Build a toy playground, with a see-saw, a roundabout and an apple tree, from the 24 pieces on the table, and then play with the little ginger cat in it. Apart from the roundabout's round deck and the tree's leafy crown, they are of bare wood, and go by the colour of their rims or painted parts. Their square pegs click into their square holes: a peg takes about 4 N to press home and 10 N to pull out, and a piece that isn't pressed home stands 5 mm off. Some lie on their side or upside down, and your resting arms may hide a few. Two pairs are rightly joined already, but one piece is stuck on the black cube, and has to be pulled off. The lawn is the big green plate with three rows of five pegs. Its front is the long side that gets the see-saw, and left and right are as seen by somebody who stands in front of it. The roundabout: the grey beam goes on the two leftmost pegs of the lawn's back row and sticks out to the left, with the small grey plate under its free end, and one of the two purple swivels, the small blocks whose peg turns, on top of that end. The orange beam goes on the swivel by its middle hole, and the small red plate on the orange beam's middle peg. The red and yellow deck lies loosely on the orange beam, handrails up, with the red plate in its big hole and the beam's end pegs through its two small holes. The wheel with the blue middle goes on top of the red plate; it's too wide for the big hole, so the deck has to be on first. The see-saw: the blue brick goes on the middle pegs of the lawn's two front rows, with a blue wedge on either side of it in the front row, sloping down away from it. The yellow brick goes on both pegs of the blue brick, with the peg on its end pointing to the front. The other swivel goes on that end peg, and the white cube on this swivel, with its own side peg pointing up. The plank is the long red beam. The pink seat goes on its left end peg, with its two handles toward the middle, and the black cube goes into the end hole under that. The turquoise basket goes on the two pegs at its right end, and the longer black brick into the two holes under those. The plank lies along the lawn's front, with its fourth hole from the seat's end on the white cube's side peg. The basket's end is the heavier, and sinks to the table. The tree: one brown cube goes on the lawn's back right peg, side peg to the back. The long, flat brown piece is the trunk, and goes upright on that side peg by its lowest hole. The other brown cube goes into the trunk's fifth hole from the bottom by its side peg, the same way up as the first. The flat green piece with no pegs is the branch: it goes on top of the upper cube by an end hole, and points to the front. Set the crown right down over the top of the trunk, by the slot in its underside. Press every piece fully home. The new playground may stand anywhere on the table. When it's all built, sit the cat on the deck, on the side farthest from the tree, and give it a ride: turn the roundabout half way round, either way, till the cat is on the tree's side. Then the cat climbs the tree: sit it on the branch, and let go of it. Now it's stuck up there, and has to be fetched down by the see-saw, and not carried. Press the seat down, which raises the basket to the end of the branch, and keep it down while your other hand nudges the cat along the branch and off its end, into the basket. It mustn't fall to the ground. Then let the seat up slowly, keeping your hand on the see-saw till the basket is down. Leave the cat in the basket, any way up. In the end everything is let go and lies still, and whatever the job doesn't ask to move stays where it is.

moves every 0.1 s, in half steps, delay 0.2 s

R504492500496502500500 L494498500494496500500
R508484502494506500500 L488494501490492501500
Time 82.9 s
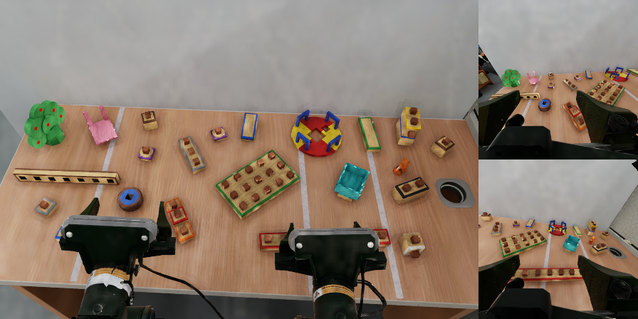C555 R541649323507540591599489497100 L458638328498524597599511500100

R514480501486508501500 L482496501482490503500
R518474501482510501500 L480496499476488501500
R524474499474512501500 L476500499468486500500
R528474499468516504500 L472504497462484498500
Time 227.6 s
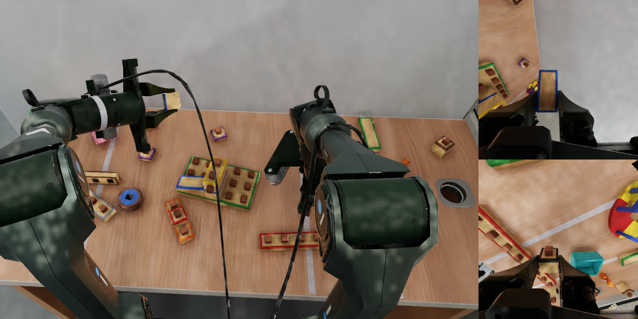C555 R546662345522597495543495590031 L471632383567541562492421561031

R504506508498452494490
R506512508494452494490
R504516508494454494490
R502516508494462496490
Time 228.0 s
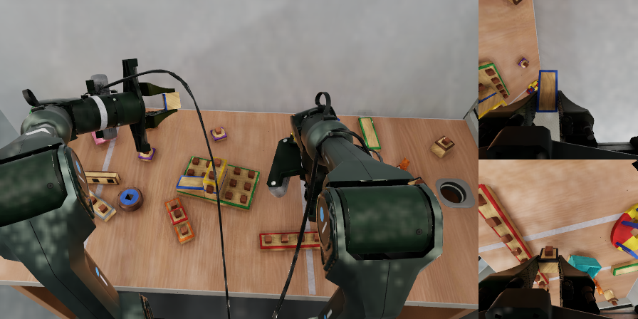C555 R547664344524597498522497598031 L471632383567541562492421561031

R502514508494468496490
R500512508498480498490
R500512508500488498490
R500512508502492498490
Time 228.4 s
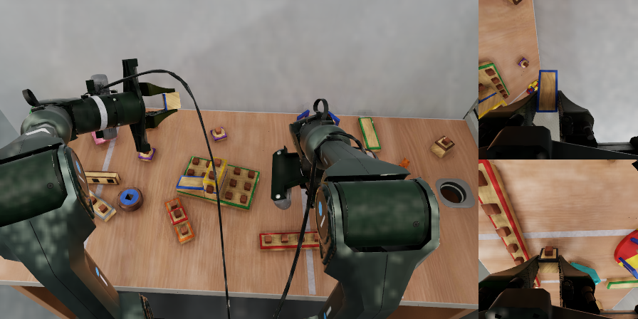C555 R547668344525597497505501600031 L471632383567541562492421561031

R499508510502494498490
R499508510
R499508510
R498504508
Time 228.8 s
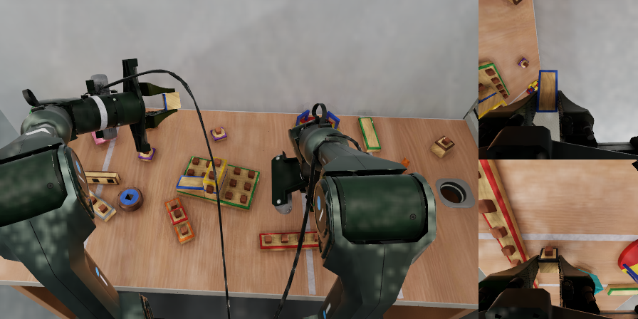C555 R547670344525597497503502600031 L471632383567541562492421561031

R498504508
R496504508
R496504508
R498504508
R498504508
R496504508
R496504508
R498504508
R498504508
R498504508
R498504508
R496504508
R498502506
R498502502504494500490
R498502502504494500524
R498502504502496500524
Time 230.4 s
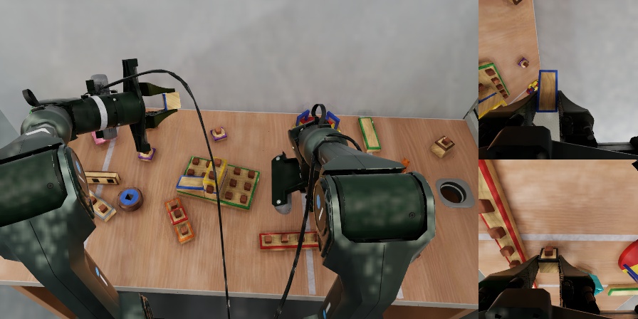C555 R547670344525597498504501600031 L471632383567541562492421561031

R498502504500496500519
R498496508
R498494508
R498494508
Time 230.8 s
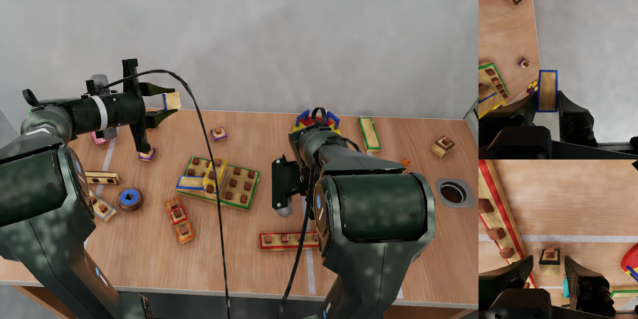C555 R547672343525597498504502600052 L471632383567541562492421561031

R498494508
R498496508
R498496506
R492474504
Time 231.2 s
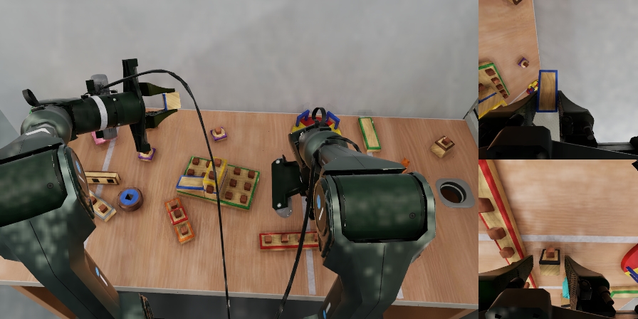C555 R547671344525597498503502600052 L471632383567541562492421561031

R484454503
R482442501
R482442495
R485464491498502498500
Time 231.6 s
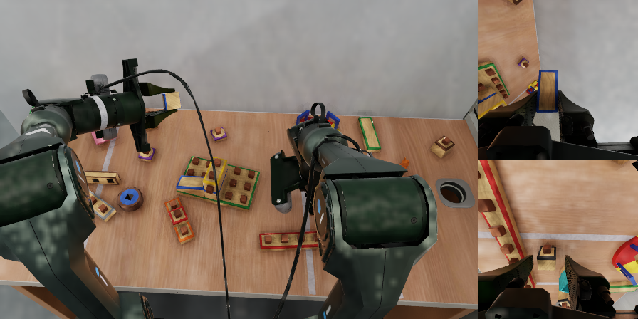C555 R546666346526596500501499600052 L471632383567541562492421561031

R489482491498502494500
R490498493497504484500
R492502494499506476500
R494506494498506470500
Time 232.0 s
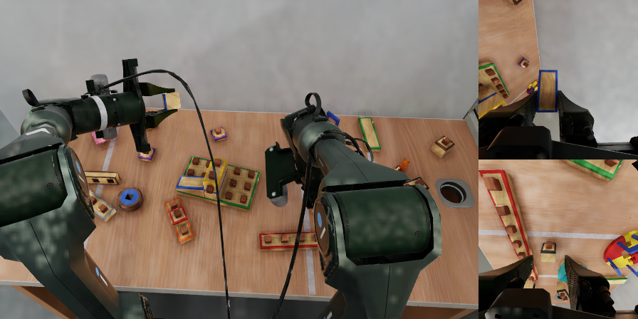C555 R544662345529596500500500600052 L471632383567541562492421561031

R496508494498506468500
R498506492499506472500
R500506492499506476500
R504502492497506484500
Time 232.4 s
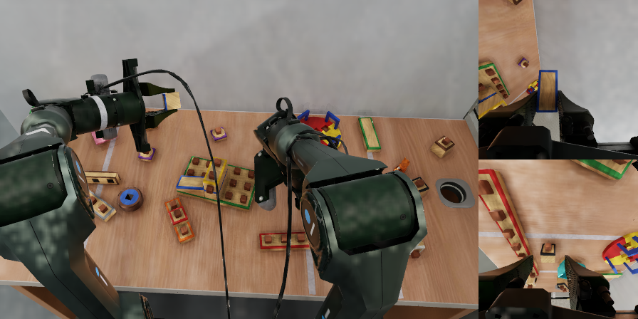C555 R542663345543590500501500600052 L471632383567541562492421561031

R506502492497506490500
R506500492498504494500
R504500494
R504500494
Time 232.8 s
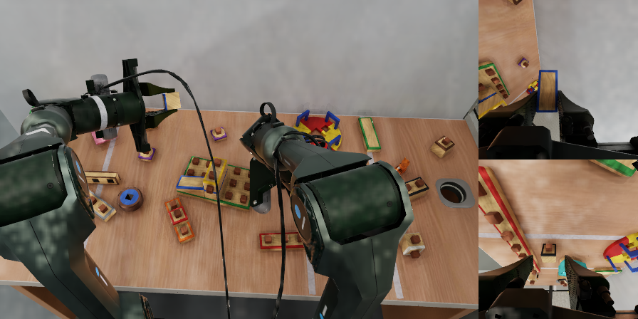C555 R542664345549587499502500600052 L471632383567541562492421561031

R504500494
R502500494
R502500496
hold
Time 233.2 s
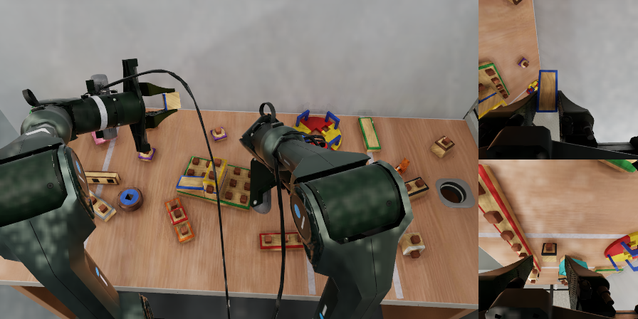C555 R543663345550587498503500600052 L471632383567541562492421561031

hold
hold
R510514499
R516526499500502502500
R518530499
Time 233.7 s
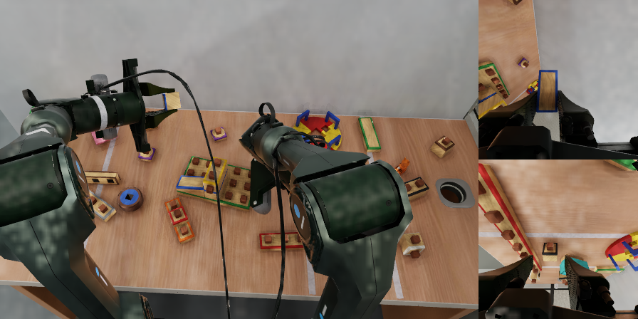C555 R543663345550587498503500600052 L471632383567541562492421561031

R518530499
R514526499
R512524499
R512522499
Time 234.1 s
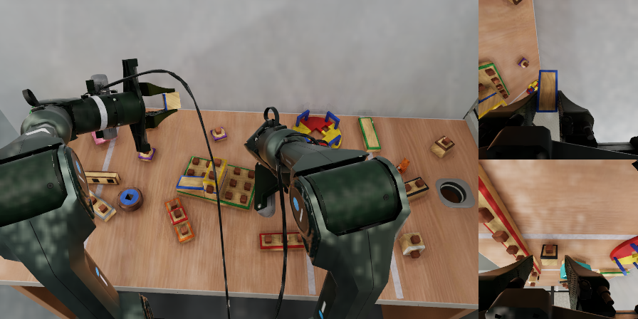C555 R545667344550587498504501600052 L471632383567541562492421561031

R510518499
R510518499
R510518497
R508518498
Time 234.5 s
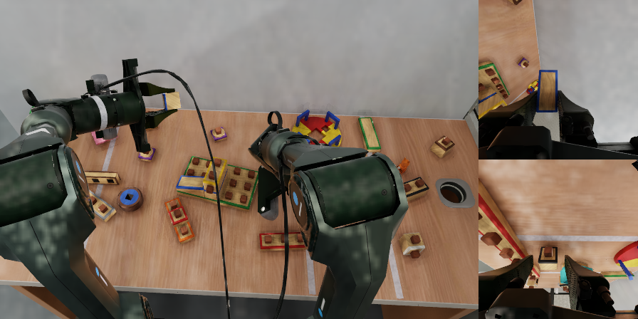C555 R547670345550587498503501600052 L471632383567541562492421561031

R506514498
R504508500
R502506500500500502460
R502506498500500502460
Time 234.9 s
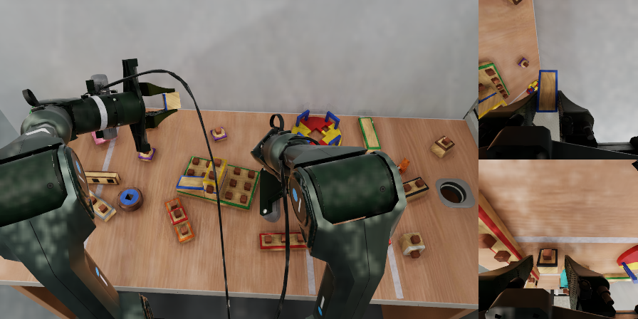C555 R547671344550587498503500600052 L471632383567541562492421561031

R502504498500500502461
R502504498500500502470
R502504498500500502470
R502504498500500502470
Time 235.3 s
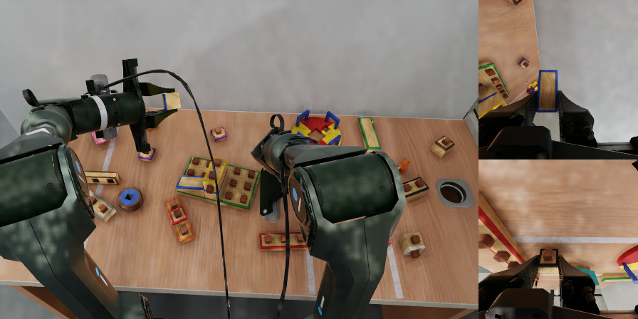C555 R548672344550587498504501600031 L471632383567541562492421561031

R502504498
R500504498
R500502496
R500502496
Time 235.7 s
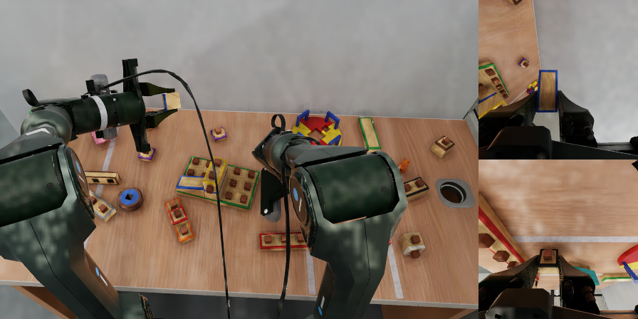C555 R548672344549587498504500600031 L471632383567541562492421561031

R500502498
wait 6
R500484498
R498464498502500500490
R492446504514500505490
R485430513525502511490
R477420515535502516490
R471416516541502520490
